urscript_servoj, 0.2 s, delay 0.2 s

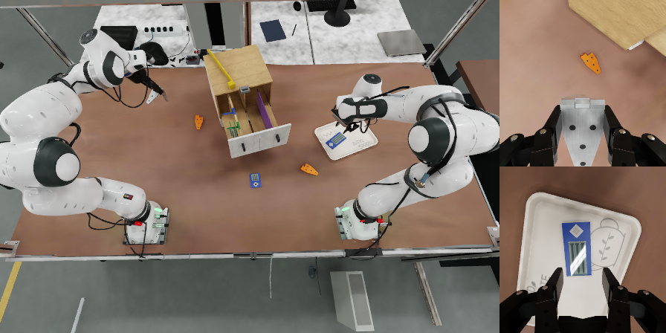R joints 21 -7 -16 -150 -1 143 -119, 425 -481 123, 0 1 -100, 81 58 1, 50. L joints -14 -19 7 -133 -13 128 37, 505 431 348, 21 -25 -94, -61 -79 7, 46. Camera -274 -8 1192, 41 1 -91, -1 -100 -2
servoj([0.3714, -0.1256, -0.2849, -2.6209, -0.0216, 2.4981, -2.0818]) # right
rq_move(109) # right
servoj([-0.2491, -0.3345, 0.1287, -2.3207, -0.2325, 2.2260, 0.6487]) # left
rq_move(121) # left

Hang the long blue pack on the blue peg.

servoj([0.3511, 0.0262, -0.3198, -2.6141, 0.0313, 2.6327, -2.2239]) # right
rq_move(108) # right
servoj([-0.2914, -0.3734, 0.0886, -2.2920, -0.2586, 2.1927, 0.6128]) # left
rq_move(238) # left
